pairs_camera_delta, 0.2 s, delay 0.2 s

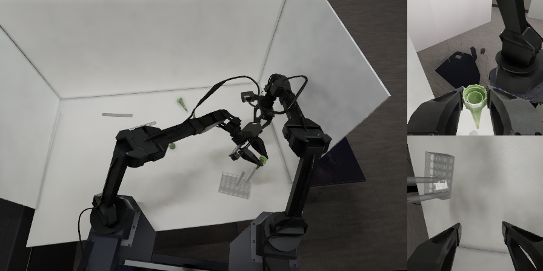R 230 -44 957, -25 78 57, 3 -58 82, 51. L 204 86 779, 69 72 0, -67 64 -36, 26. Camera 990, 2 -49 -87

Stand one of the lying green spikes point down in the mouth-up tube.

R: position x=+0 y=+0 z=+0 rotation rx=+0.0 ry=+0.0 rz=+0.0 grip=+1 | L: position x=+0 y=+1 z=+10 rotation rx=-0.1 ry=-0.3 rz=-0.1 grip=-26
